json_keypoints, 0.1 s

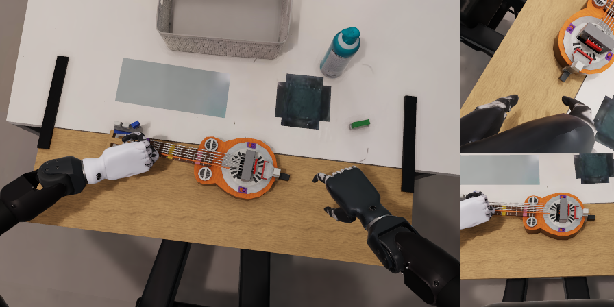R 413 -221 151, -10 34 -93, 86 51 9, 57, tips -17 84 170, -16 161 178, -33 104 137, -39 104 115, -53 104 115. L 479 199 96, 53 -1 -85, -5 -100 -2, 18, tips 42 111 146, 41 158 145, 50 116 106, 63 116 91, 86 113 82. Camera 297 -33 1038, 20 3 -98, 14 -99 0
{"right": {"points": [424.9, -262.4, 263.0, 379.4, -241.0, 147.4, 445.7, -201.8, 154.4], "thumb": [-17.0, 84.4, 169.6], "index": [-16.1, 160.8, 177.6], "middle": [-33.4, 104.2, 136.6], "ring": [-38.9, 104.4, 115.4], "little": [-53.4, 104.1, 114.8]}, "left": {"points": [415.6, 200.5, 197.6, 478.2, 180.1, 95.6, 480.1, 217.7, 96.1], "thumb": [41.7, 111.1, 146.4], "index": [40.9, 158.0, 144.7], "middle": [50.0, 116.5, 106.4], "ring": [62.6, 115.8, 91.1], "little": [85.6, 113.3, 82.1]}}

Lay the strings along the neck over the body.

{"right": {"points": [424.8, -262.3, 263.0, 378.1, -241.6, 147.3, 447.0, -200.9, 154.6], "thumb": [-16.9, 85.0, 169.5], "index": [-16.1, 160.0, 177.7]}, "left": {"points": [415.1, 199.7, 195.6, 478.0, 188.1, 93.6, 479.1, 208.1, 93.9], "thumb": [41.7, 110.9, 146.5], "little": [85.5, 113.3, 82.0]}}
